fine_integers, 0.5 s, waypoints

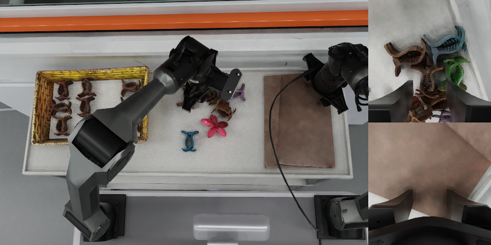R 310 -270 -59, 4 2 -100, 90 44 5, 51. L 319 26 -24, 4 -4 -100, 89 -45 6, 43. Camera 3 0 846, 25 8 -96, -2 -100 -9
31049,-26956,-5947,16458,26445,589,5082,31927,2619,-2385,26310,16121,220,4293

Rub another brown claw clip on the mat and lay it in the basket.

29980,-27193,-6123,16305,26865,59,4980,31730,2770,-4472,26488,16514,-14,4356
